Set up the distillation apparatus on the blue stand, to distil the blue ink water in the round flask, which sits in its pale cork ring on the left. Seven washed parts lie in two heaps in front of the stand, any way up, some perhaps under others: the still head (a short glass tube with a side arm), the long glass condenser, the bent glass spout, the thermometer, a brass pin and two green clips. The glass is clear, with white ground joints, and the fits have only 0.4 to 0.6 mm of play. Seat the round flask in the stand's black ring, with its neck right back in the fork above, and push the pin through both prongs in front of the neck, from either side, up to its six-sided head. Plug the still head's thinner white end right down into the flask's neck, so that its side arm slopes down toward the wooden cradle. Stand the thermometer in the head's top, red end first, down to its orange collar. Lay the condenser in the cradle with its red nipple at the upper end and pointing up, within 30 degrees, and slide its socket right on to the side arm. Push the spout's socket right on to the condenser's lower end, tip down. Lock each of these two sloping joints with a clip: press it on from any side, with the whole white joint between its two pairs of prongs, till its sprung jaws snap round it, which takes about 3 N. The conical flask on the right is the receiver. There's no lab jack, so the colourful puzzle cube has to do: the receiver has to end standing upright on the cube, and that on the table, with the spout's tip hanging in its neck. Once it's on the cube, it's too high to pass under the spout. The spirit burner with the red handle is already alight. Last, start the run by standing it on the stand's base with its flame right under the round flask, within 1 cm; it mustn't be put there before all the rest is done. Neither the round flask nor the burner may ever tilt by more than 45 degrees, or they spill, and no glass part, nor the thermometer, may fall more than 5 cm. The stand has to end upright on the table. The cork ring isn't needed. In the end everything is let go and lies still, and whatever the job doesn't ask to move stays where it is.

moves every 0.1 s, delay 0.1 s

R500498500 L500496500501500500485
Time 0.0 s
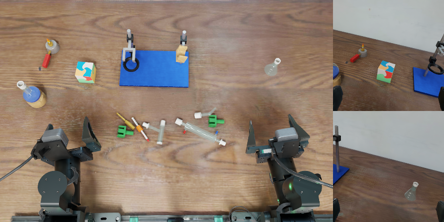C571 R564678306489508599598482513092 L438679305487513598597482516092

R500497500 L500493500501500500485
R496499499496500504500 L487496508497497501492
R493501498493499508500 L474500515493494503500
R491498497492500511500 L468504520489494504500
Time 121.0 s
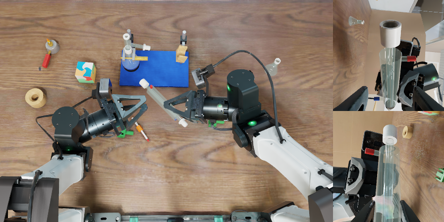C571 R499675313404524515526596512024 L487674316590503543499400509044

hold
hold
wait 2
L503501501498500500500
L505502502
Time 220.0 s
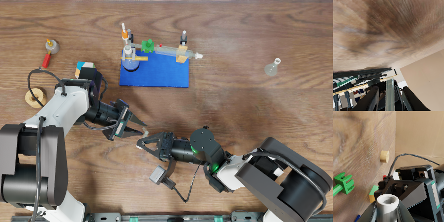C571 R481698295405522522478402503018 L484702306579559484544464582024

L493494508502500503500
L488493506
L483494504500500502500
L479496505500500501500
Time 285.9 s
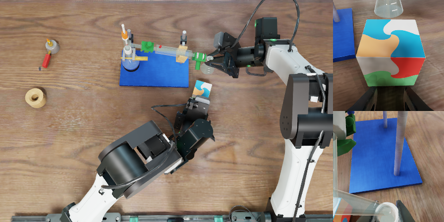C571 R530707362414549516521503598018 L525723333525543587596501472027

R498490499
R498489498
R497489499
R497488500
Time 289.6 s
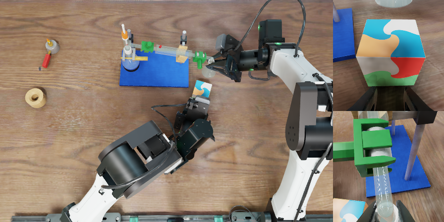C571 R530701356414548517521504598018 L525723333525543587596501472027

R497500500
R497500500
R497500500
R497500500
R498500501
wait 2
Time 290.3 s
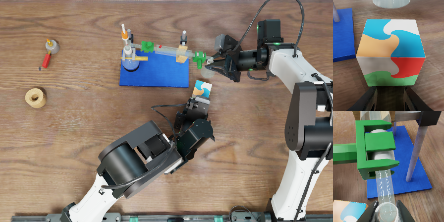C571 R529701356414548516521504598018 L525723333525543587596501472027

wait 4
L502501502500501499500
L504502504499502499500
L505502505
L508500506499503499500
L511498508499503499500
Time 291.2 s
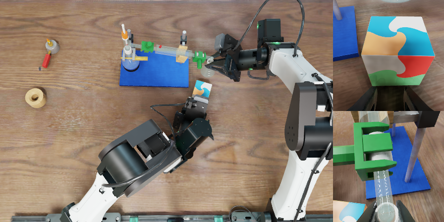C571 R529701356414548517521504598018 L524724334524544587596501473027

L511498509500503499500
L511498509500503499500
L511498509500503499500
L511498509500503499500
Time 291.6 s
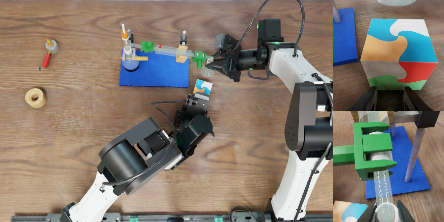C571 R529701356414548517521504598018 L524724336524544587596501473027

L511498509500503499500
L511498510500503499500
L511498509500503499500
L511498509500503499500
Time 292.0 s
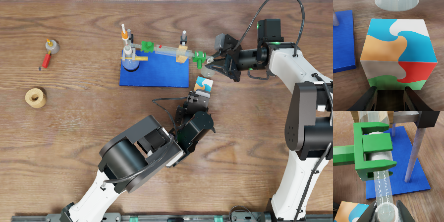C571 R529701356414548517521504598018 L525724339523544587596501473027

L511498510500503499500
L511498509500503499500
L511498509500503499500
L511498509500504499500
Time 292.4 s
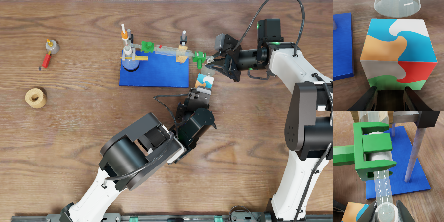C571 R529701356414548517521504598018 L526724341523544587596501474027

L510498509500504499500
L510498510500503499500
L511498510500503499500
L511498509500503499500
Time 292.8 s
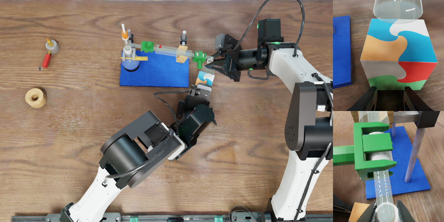C571 R529701356414548517521504598018 L527724344524544587596501473027

L511498509500503499500
L511497510500503499500
L511498509500503499500
L509497509
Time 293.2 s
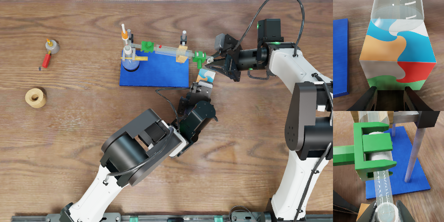C571 R529701356414548517521504598018 L528724346524544587596501473027

L509496510501502499500
L508495511
L508495509
L508495506
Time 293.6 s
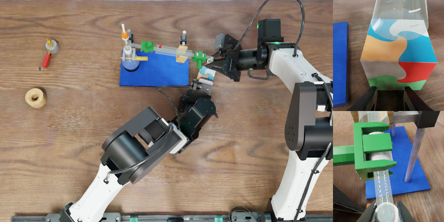C571 R529701356414548517521504598018 L528724348523544587596501474027

L509496505
L509496504
L509496504
L509496504
L507496503
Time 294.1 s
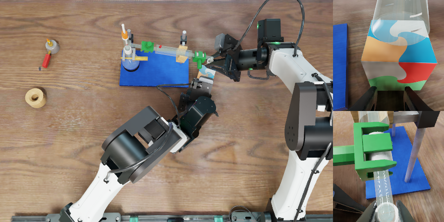C571 R529701356414548517521504598018 L528724349524544587596501473027

L504498501
hold
hold
hold
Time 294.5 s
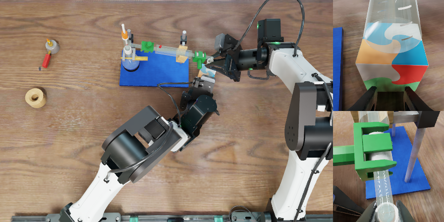C571 R529701356414548517521504598018 L530723349526543586596500472027

hold
R500504500
R500507499499500500490
R500510499
R500510499498500500490
R501510499
R502510499
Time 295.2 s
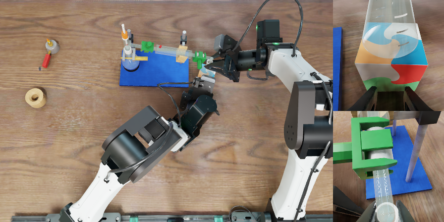C571 R529702356414548516520505598018 L530723349526543586596500472027

R502510499
R502512499
R502513499
R502513499
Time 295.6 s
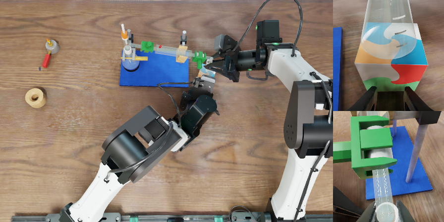C571 R529702356413547516520504598018 L530723349526543586596500472027

R500500500500500500490
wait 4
R502501499
R502501499
R503501499
R503501499
R503501499
R503501499
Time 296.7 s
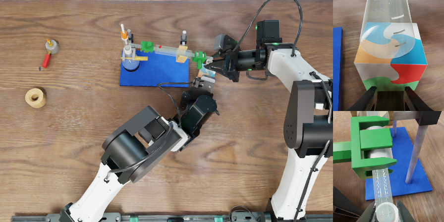C571 R529702356413547516520504598018 L530723349526543586596500472027

R503501499
R503501499
R502500499
hold
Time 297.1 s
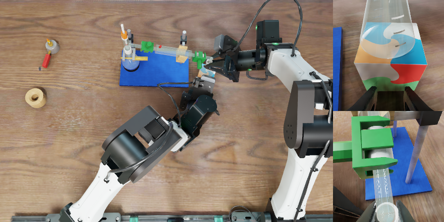C571 R529702356413547516519503598018 L530723349526543586596500472027

R502501499
R502500499
R503500499
R504500499
R504500500
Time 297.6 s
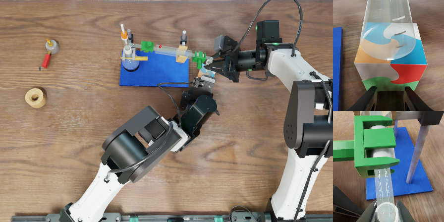C571 R529702356413547515519503598018 L530723349526543586596500472027

R504500501
R504500501
R503500501
R503500501
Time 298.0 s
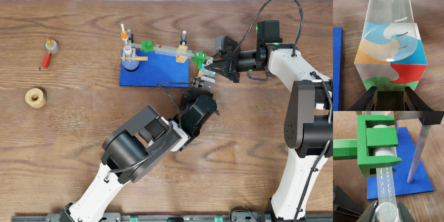C571 R529702356413546515519504598018 L530723349526543586596500472027

R503500501
R503500501
hold
hold
hold
